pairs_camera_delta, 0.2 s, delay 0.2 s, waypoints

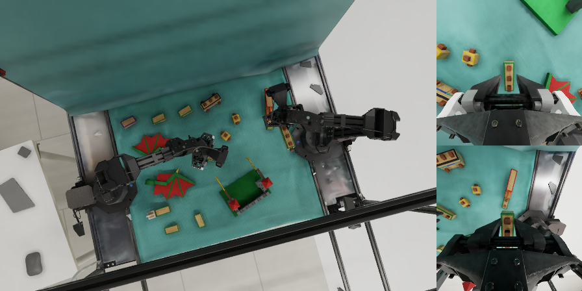R 244 -117 1290, 1 -10 100, 95 -32 -4, 31. L -47 40 1433, 23 20 95, -33 94 -12, 39. Camera 1495, 1 -12 -99

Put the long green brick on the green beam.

R: position x=-9 y=-5 z=+81 rotation rx=+2.3 ry=-3.4 rz=+16.0 grip=-31 | L: rotation rx=+0.1 ry=+0.1 rz=-0.2
